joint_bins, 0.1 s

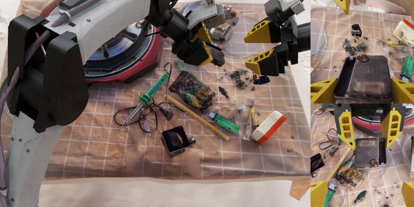R joints -9 122 99 -78 -60 -90, 397 -195 146, 4 88 -48, 97 -15 -19, 82. L joints -30 142 129 -53 51 46, 418 -103 116, -16 -80 -58, -98 4 21, 56. Camera 54 3 556, 43 4 -90, 5 -100 -2

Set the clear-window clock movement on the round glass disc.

128 128 128 128 127 128 219 128 128 129 127 128 128 138
